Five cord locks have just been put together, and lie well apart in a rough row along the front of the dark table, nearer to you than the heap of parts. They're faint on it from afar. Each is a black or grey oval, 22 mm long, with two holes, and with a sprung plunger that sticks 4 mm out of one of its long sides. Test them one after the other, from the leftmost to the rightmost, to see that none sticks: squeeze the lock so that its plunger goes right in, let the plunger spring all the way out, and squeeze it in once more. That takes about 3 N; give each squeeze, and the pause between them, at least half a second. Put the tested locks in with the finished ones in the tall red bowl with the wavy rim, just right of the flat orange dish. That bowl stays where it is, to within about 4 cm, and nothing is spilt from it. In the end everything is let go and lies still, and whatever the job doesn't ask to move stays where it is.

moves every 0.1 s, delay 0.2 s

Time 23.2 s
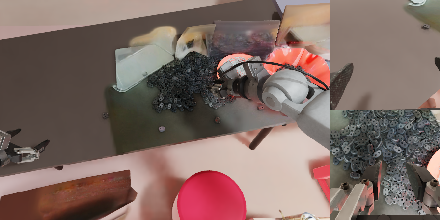C563 R528688370457574552577499564036e620612264 L393684325528564572593500464099e365598187

R431512480503498503500e474516520
R432513480502498503500
R434515480502498503500
R434515481502498502500
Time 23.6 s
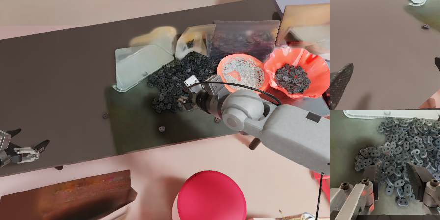C563 R501692363454569555576499565036e610620271 L393684325528564572593500464099e365598187

R435516481502499502500
R435516483502499502500
R437519483
R437519484501499501500
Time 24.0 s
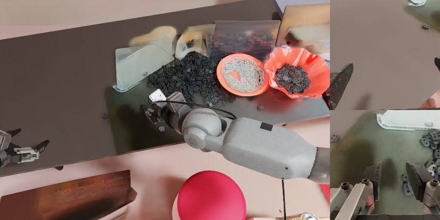C563 R474697356450566557575500566036e595629277 L393684325528564572593500464099e365598187

R444518486
R452519487
R466515493
R476511495e476512498
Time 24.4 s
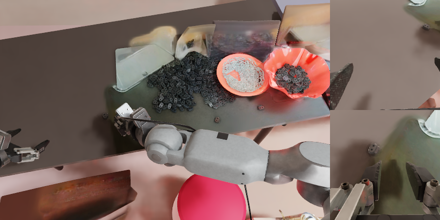C563 R447705348448564557574500567036e576639281 L393684325528564572593500464099e365598187

R491507500e489508497
R498503500
R501500502
R501500502
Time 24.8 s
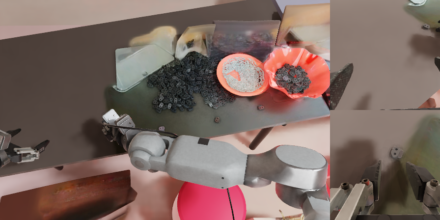C563 R441707347448564556574500567036e568642281 L393684325528564572593500464099e365598187

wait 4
R496502506
R492504510
R492504511500501500500
R495503509
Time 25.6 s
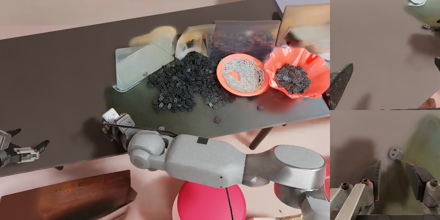C563 R440708348449565557574500567036e567642281 L393684325528564572593500464099e365598187

R495503507
R495504506
R496504505
R497505505
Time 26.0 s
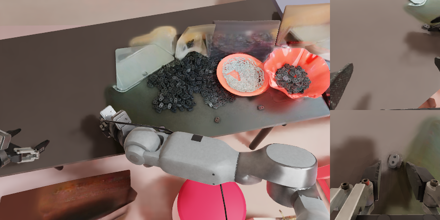C563 R438710351449565557575500567036e563642282 L393684325528564572593500464099e365598187

R496505504
R497503503
R498501501500500500473
R499500500500500500473
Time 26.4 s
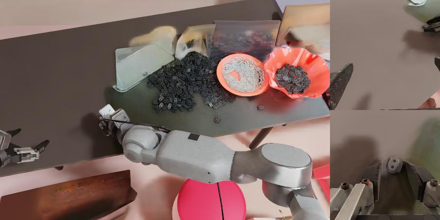C563 R436712353449565557575500566036e561642282 L393684325528564572593500464099e365598187

R499500499500500500481
R500500500500500500494
R499500499500500500494
R499500499500500500494
